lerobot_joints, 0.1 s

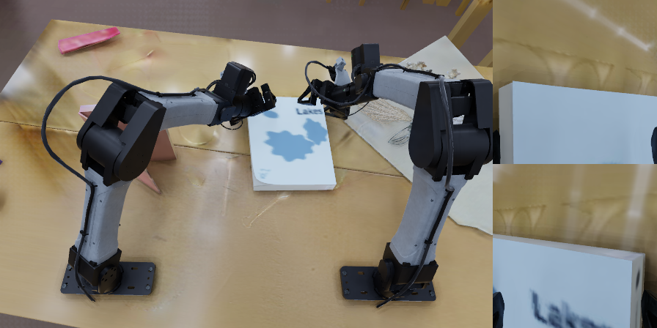R joints 4 122 83 -25 -33 15, 472 -181 48, 32 57 -76, 5 -81 -59, 95. L joints -34 128 85 0 5 -48, 473 -23 42, 56 -47 -69, 3 -82 58, 98. Camera -77 -1 732, 46 1 -89, 2 -100 0
{"right_j1.pos": 4.5, "right_j2.pos": 121.8, "right_j3.pos": 82.7, "right_j4.pos": -25.0, "right_j5.pos": -32.7, "right_j6.pos": 15.5, "right_grip.pos": 97, "left_j1.pos": -33.9, "left_j2.pos": 128.3, "left_j3.pos": 85.1, "left_j4.pos": -0.3, "left_j5.pos": 4.5, "left_j6.pos": -48.3, "left_grip.pos": 100}

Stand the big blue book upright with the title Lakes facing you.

{"right_j1.pos": 4.3, "right_j2.pos": 121.5, "right_j3.pos": 82.8, "right_j4.pos": -26.1, "right_j5.pos": -31.8, "right_j6.pos": 15.6, "right_grip.pos": 96, "left_j1.pos": -33.4, "left_j2.pos": 127.0, "left_j3.pos": 84.6, "left_j4.pos": -1.8, "left_j5.pos": 4.9, "left_j6.pos": -48.0, "left_grip.pos": 100}
